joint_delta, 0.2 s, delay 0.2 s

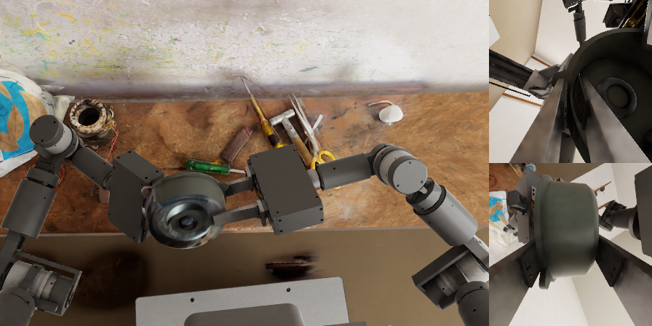R joints 133 -84 48 93 103 -56 -24, 298 23 351, -17 98 -1, -87 -15 48, 50. L joints -123 -93 115 -60 -111 110 -39, 271 93 289, -67 -72 16, 49 -28 83, 9. Camera 76 0 1195, 33 -3 -94, -10 -100 0

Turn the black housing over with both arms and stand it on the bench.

R475486509496476496324459 L431508518499578509583491
